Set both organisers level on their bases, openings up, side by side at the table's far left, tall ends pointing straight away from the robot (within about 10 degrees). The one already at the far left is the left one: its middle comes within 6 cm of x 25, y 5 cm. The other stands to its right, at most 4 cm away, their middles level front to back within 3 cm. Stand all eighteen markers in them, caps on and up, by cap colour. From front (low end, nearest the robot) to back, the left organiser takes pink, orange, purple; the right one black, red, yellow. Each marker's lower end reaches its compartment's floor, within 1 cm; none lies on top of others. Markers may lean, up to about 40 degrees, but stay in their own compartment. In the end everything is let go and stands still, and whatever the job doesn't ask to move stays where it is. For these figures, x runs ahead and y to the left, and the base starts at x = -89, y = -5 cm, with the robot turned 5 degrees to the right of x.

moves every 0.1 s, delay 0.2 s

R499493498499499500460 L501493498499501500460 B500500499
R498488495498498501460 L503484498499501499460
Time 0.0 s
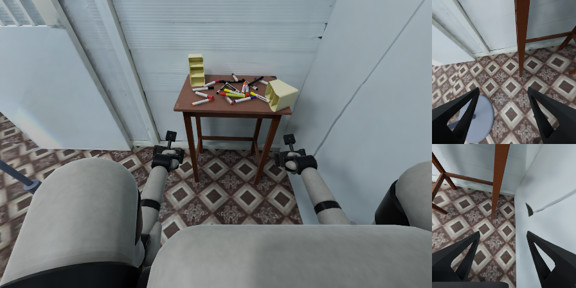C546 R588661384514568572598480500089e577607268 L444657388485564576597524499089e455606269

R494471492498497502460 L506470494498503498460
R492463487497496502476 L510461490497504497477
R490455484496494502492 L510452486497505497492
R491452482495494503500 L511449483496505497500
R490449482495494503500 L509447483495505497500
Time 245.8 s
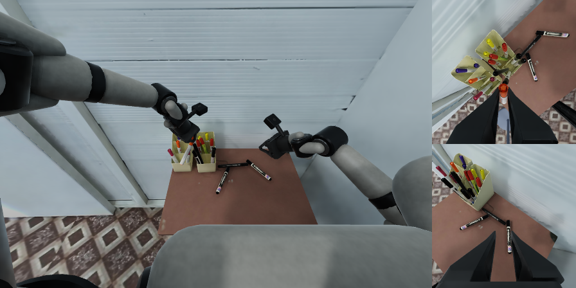C546 R547618363455571555578500563029e607585264 L477609372525589539576507436014e440515291

L487495516507496492490
L492499507503498496490
L493497509504497496490
L495495512507497494490
L493496512507496494490
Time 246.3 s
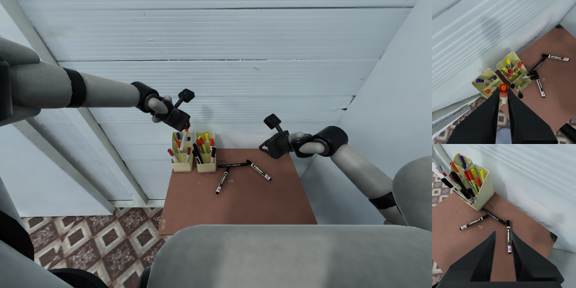C546 R547618363455571555578500563029e607585264 L473605382532579552581506441014e435517289

L491501507505496496490
L494500505503498497490
L495500505504497496490
L494500507506496495490
L494502506506496494490
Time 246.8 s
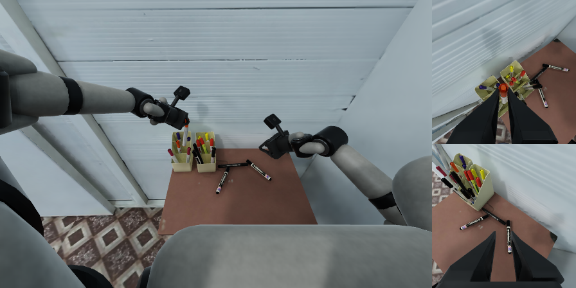C546 R547618363455571555578500563029e607585264 L471603386538569561583503445014e433521288

L495503503504497496490
L496502503504497497490
L496501503504497497490
L496501501502498498490
L496501500
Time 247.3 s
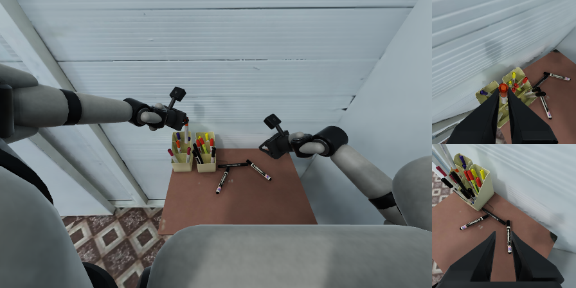C546 R547618363455571555578500563029e607585264 L470604388541562567585501447014e432523288

L498499501
L499498501
L499498501
L499499501
L499499500
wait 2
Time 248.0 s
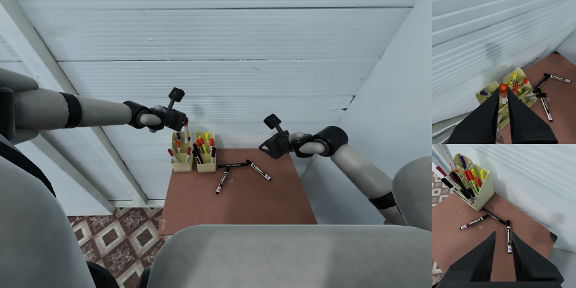C546 R547618363455571555578500563029e607585264 L470605388540562568586501448014e431524287

hold
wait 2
R500499500500498499500 L497504500
R500499501500496498500 L495510500
R499501502500492497500 L495524499
R499502502500489496500 L496533499
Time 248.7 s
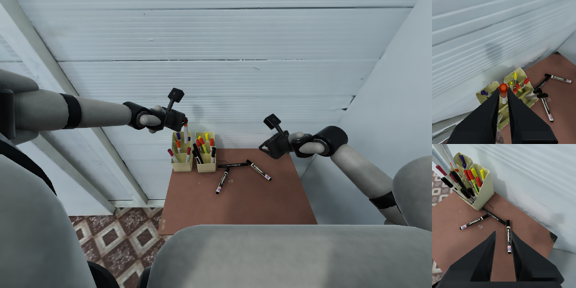C546 R547619363455571554576500565029e608583265 L468606388540561568586501449014e431526288

R501501501500492496500 L502526497
R500503503501491496500e507480510 L505525497
R497509504500486495500e506478513 L504528501
R501508504500489495500 L503525501
R501508508501489495500 L504528496
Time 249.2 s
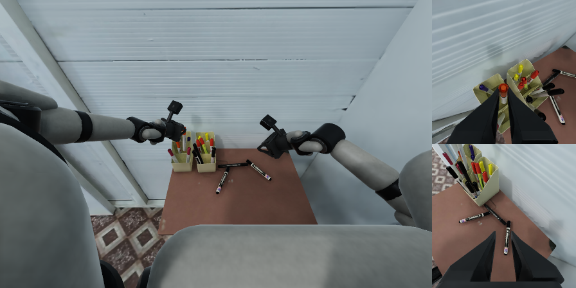C546 R545623363450575544562495578029e610576269 L465619389538561570587502450014e432534290

R496514507501484494500 L505526499
R497523508499483493500 L504519500
R493521510500483494500 L506514498e500513501
R492521512501483494500 L505506499500502500514e499507499
R491523510501483494500 L503502498499501500510
